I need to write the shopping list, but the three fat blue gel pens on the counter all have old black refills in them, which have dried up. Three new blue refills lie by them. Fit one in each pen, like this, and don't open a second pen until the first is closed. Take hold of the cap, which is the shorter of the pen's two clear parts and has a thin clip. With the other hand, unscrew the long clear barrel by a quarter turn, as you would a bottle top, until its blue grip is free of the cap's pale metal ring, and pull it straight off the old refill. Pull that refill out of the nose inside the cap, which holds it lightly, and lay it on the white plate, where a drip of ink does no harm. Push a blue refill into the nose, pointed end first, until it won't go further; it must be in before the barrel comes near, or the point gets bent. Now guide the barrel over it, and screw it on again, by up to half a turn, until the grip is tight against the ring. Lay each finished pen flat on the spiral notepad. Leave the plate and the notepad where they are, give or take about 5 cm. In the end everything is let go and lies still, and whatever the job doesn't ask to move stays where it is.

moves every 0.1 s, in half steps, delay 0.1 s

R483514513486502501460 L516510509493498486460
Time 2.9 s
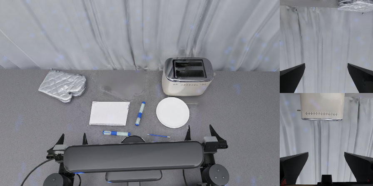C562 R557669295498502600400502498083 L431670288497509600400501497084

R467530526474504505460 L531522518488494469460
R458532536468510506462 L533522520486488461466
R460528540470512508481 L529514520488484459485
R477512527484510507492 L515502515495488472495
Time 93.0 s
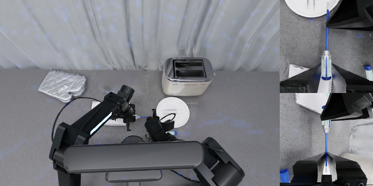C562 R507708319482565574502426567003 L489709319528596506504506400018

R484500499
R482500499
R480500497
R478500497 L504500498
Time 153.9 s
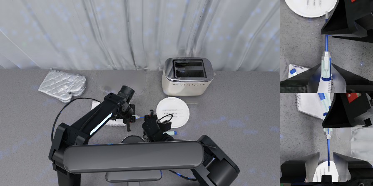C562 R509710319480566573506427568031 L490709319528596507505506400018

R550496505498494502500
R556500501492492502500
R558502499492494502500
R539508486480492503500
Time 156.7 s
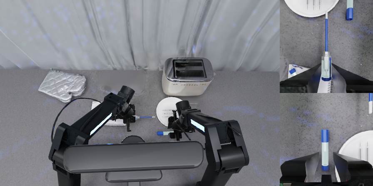C562 R533724304470595499497500600031 L489709319528596507504506400018

hold
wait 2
R498510500
R498520498
R498526500
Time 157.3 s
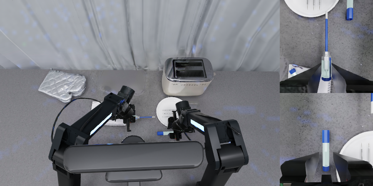C562 R533726303469595498497501600031 L489709319528596507504506400018

R500526502
R500522504
R500518504
R500510504
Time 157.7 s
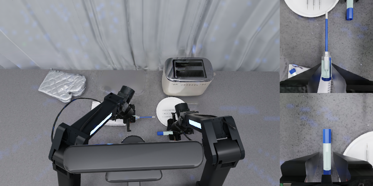C562 R533730303469595498497501600031 L489709319528596507504506400018

R500506504
R500502502
hold
R500500502500502500468
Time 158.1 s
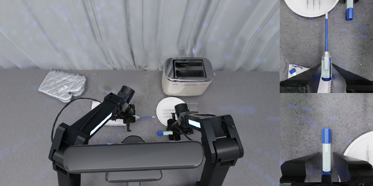C562 R533731303469595498497501600031 L489709319528596507504506400018

R500500502500502500468
R500500502502500500481
R500502502500500500484
R500500502500500500484
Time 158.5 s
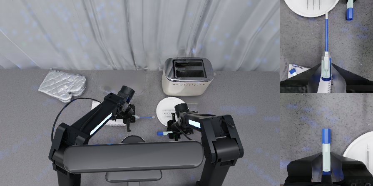C562 R533731303469595498497501600017 L489709319528596507504506400018

R500500502500500500484
R500470504506500500490
R502438506512500501490
R503436516524502503490
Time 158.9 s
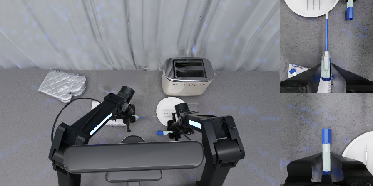C562 R533726304469595502497497600017 L489709319528596507504506400018

R505458520532502504490
R507476526538500504490
R506478536542500504490
R506480540544500506490
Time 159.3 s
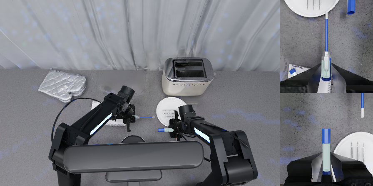C562 R534721306467592521498477597017 L489709319528596507504506400018

R504482540546500506490
R502482540546500506490
R502480544548500504490
R504476544548500504490
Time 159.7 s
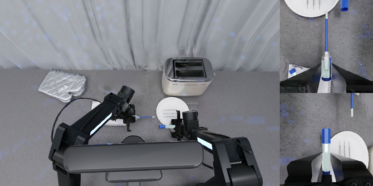C562 R535720311465583543500454589017 L489709319528596507504506400018

R504474544550500505490
R502474542548498506490
R498474540548498506490
R498476532534498504490
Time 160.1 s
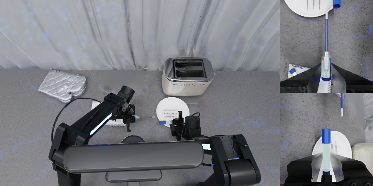C562 R536718316463570561502435576017 L489709319528596507504506400018

R488464529532500504490
R479456527536500504490
R481466519526500503490
R493476516516500501490
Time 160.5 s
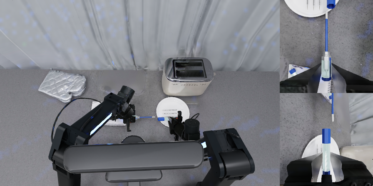C562 R532714320460556573503422562017 L489709319528596507504506400018

R501488510508502500490
R500490506
R500492506
R500492506
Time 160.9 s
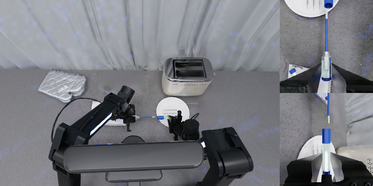C562 R532713320461554574504420560017 L489709319528596507504506400018

R500494504
R502496502
hold
hold
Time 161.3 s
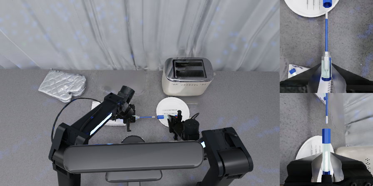C562 R532712321461553575504420559017 L489709319528596507504506400018

hold
R496498502
R490498501498498502490
R480498499
R472498497
R456496496
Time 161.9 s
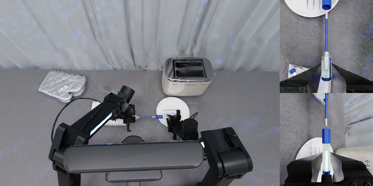C562 R529712321459553574503420560017 L489709319528596507504506400018

R446494497
R442494497
R450496497
R460498498
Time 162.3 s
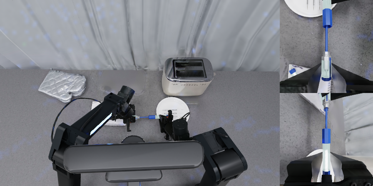C562 R519711320459553574503420559017 L489709319528596507504506400018

R474500497
R478502497
R480504497
R480502499
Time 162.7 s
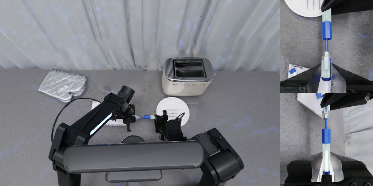C562 R514710320459553574504419559017 L489709319528596507504506400018

R484504497
R486502497
R484504497
R484502499
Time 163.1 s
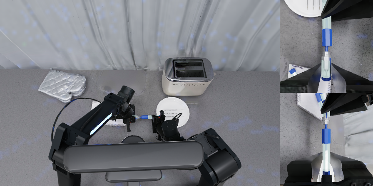C562 R511710320459553574504420559017 L489709319528596507504506400018

R490504497
R496504498
R500504498
hold
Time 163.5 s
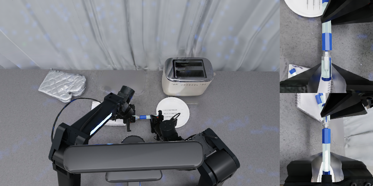C562 R510710320460553574504420559017 L489709319528596507504506400018

hold
R500504500
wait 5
R498498500
R498498500
R496496500
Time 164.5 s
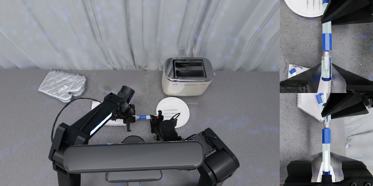C562 R509710320460554574504420560017 L489709319528596507504506400018

R494494500
R494496500
R496498500
R496498502
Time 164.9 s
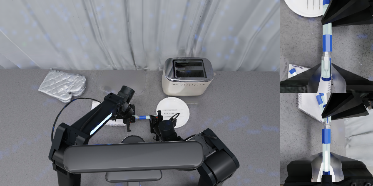C562 R509710320460554574504420560017 L489709319528596507504506400018

R496498502
R496498502
R496498502
R492496500
R490498497
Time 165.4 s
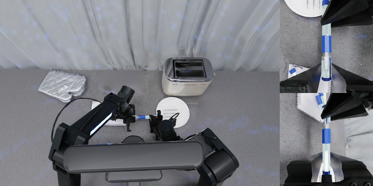C562 R508710320460554574504420560017 L489709319528596507504506400018

R488498499
R486496499
R490498499
R492498500
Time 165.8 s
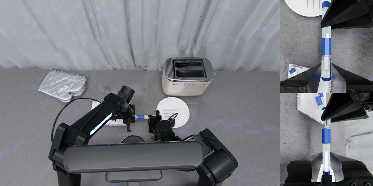C562 R507710320461554574504420560017 L489709319527596507504506400018

R494498500
R494496500
R492496500
R494498498
R494498500
R496498500
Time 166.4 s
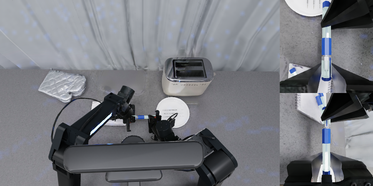C562 R507710320461554575504420560017 L489709319527596507505506400018

R496498500
R496498500
R496498500
R496498500
R496498500
R496498500
R496498500
R496498500
R496498500486498501490 L502500500514500501490
R496498500470496500490 L502500500530502502490
R502498500460498498490 L506498502540504502490
R504500498458500498490 L510498505542504500490
R506502496458500498490 L510500503542506500490
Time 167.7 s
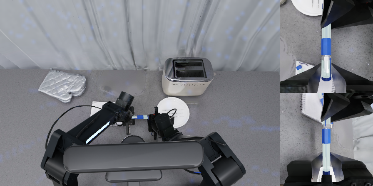C562 R506710320460569560501435576017 L488709319526593527504527404018

R504500498458498498490 L510498505542506502490
R506498500458500498490 L510496505544506502490
R506500500458500496490 L508496502544506502490
R504502498458500498490 L508498500542506502490
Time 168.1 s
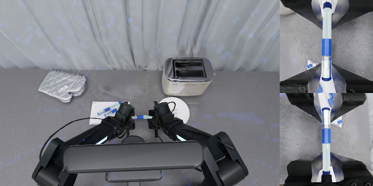C562 R506710320460582541498454589017 L488708319525584548502549413018

R506502498458500496490 L508498500542508502490
R508500500458500496490 L508498500542508502490
R508500500460498496490 L508498498542508502490
R510502501460500496490 L510498499542508502490
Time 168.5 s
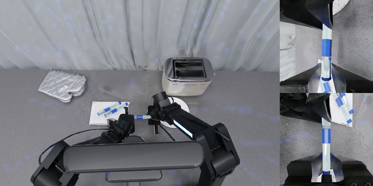C562 R505710319460591514495482598017 L488708319525567570499573431018

R510502499458500496490 L510500499542506502490
R510498501472502497490 L510496501526506501490
R508498498486506499490 L510494499512504501490
R510498497494506500515 L508496496504504502490
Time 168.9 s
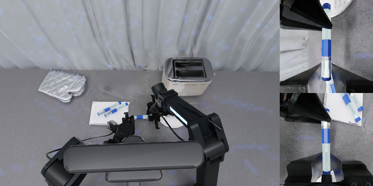C562 R505711319461592499492498600017 L488709319525555580498583444019

R508502496494506500515 L508498496
R510502499496506498513 L508498496
R518506499496504492500 L498498502
R516506497496504492500 L496498504
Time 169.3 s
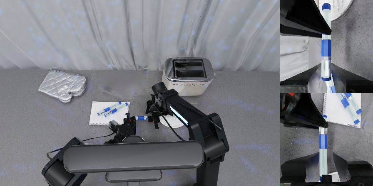C562 R504710320458591498494500600031 L490709318527554579496583444018

R514506499498502492500 L496500504
R510506499 L494500502
R526490499 L494500502
R544472498 L496500502
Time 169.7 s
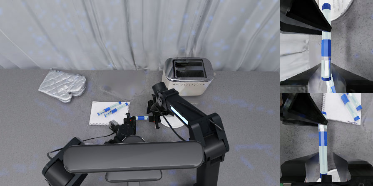C562 R507710320461592498495501600031 L490709318527554580496583445018

R564464497506500500500 L476502505490500499490
R568464494510498501500 L454508506478502499490
R550476493508498500500 L458508504478502499490
R550480493510498499500 L460512500474504497490
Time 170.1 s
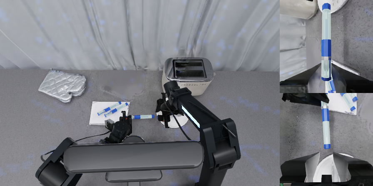C562 R519704320462592502498496600031 L483710320526561575497578438018

R559480489512498499500 L452514500468506496490
R550482495512498499500 L456510500474504497490
R524490501508496498500 L452514496470506496490
R500496500 L442516497464508496490
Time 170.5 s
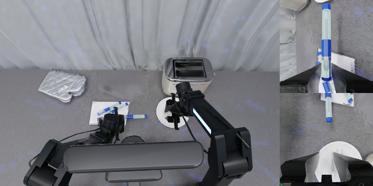C562 R528702318463593507498492600031 L475711321528571565497568427018

R498496500 L428514500458506496490
R498496500 L430516494456506496490
R498496500 L461514488470506496490
R498496500 L461518486468506496490
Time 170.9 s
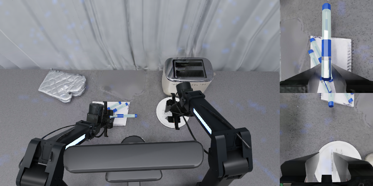C562 R528702318463593507497491600031 L461713323529583548497551414018

R498496500 L450516491464508494490
L428516496458506494490
L427520488454506496490
L433520485452506494490
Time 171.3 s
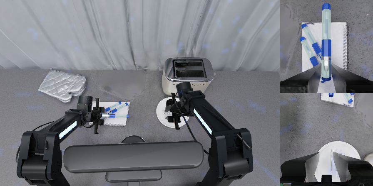C562 R528701318463593508497490599031 L448716324532591527496529405018

L435518485454506494490
L461510482468504494490
L473518481474504495490
L477524487476502493490
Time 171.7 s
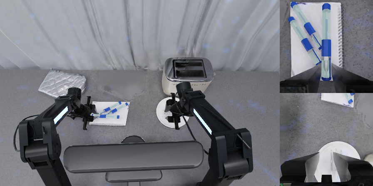C562 R528701318463593508497490599031 L438719325533594508494511401018

L471528488476500495490
L485516485482500495490
L499516486490500495490
L503518488494500496490
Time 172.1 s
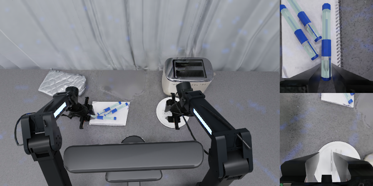C562 R528701318463593508497490599031 L433723324534594501493503400018

L504522492494500496490
L504520492494500498490
L504516494
L504514494
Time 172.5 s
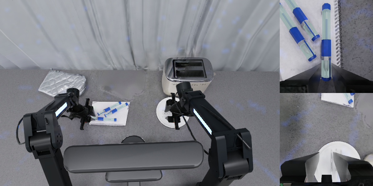C562 R528701318463593508497490599031 L433727324534594500493502400018

L504516492
L504514492
L503512490
L503508490
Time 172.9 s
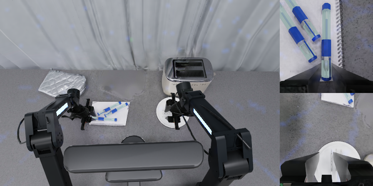C562 R528701318463593508497490599031 L434729324535594500493503400018

L501508490
L501508490
L501508490
L501508490
L501506490
L501506490
L500506492
L500506492
L500504492
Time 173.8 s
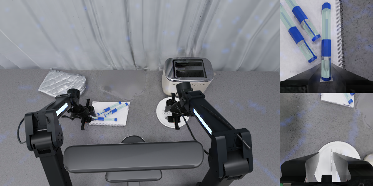C562 R528701318463593508497490599031 L434729324536593500493503400018

L500504492
L500504492
L500504492
L500504492
L500504492
L500504492
L500504492
L500504492496500500514
L500504492496500500508
L500504492496500500506
L500500496
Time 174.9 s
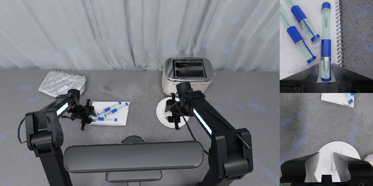C562 R528701318463593508497490599031 L434729324536593499493501400026

hold
hold
hold
L500482498
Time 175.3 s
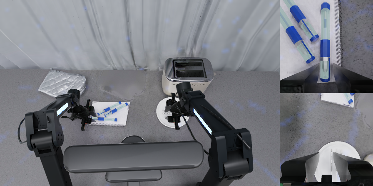C562 R528701318463593508497490599031 L434729324536593498493501400026

L500464500
L500440502
L501418516508498498500
L487402513512498497515
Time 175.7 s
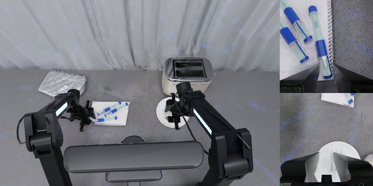C562 R528701318463593508497490599031 L434725320535594493493496400026

L472398501510500497515
L462394492510500497509
L463394488510500499500
L478426497510500499500
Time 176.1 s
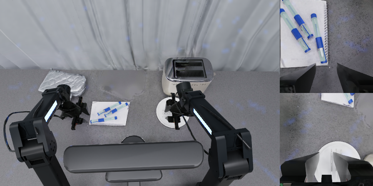C562 R528701318463593508497490599031 L428707317535594495494496400040

L491460510508500498500
L499482516508502496500
L499484518510500497500
L501484518510500497500
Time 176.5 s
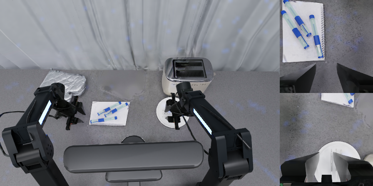C562 R528701318463593508497490599031 L426704316535594494493496400040

L501484518510500497500
L501484516510500499500
L501490512508500498500
L500494508
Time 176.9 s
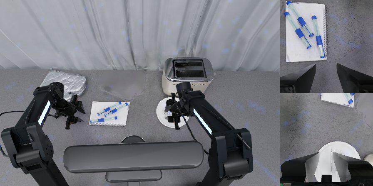C562 R528701318463593508497490599031 L426703317535594497493499400040

hold
hold
hold
hold
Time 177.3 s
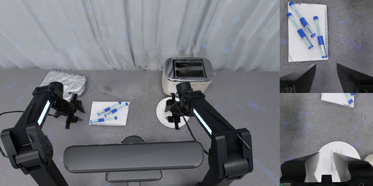C562 R528701318463593508497490599031 L426702318535593498493500400040

hold
hold
hold
hold
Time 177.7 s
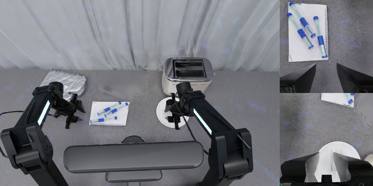C562 R528701318463593508497490599031 L426702318536593498493500400040

hold
hold
hold
hold
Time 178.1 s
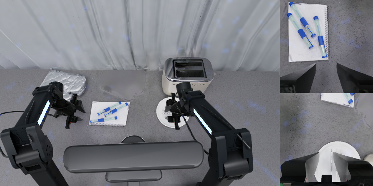C562 R528701318463593508497490599031 L426702318536593498493501400040

hold
hold
